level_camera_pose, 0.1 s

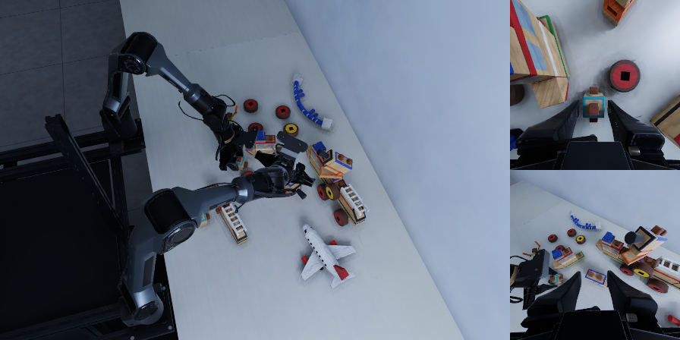R 95 945 659, 26 67 69, 87 14 -47, 45. L -57 1103 777, 25 97 -6, -25 0 -97, 49. Camera 1129, 0 83 56, 100 0 0
R524736415526567569587514453045 L486776444525597494475500403049

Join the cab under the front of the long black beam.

L485774445525597494476500403049
